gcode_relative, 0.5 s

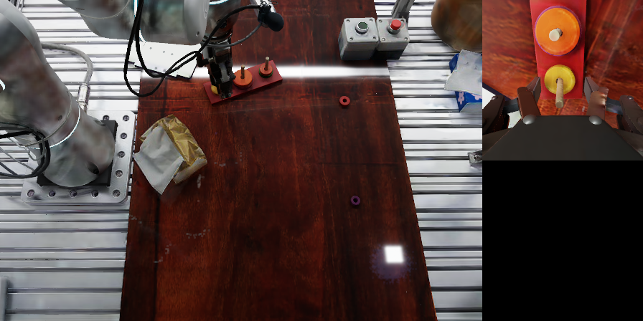R 305 167 33, 0 0 -100, 35 -94 0, 54. Camera 360 -353 847, -1 38 -93, 100 0 0

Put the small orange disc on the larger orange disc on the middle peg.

G91 G1 X24.2 Y10.9 Z7.9 A0.0 B0.1 C0.2 S44.9
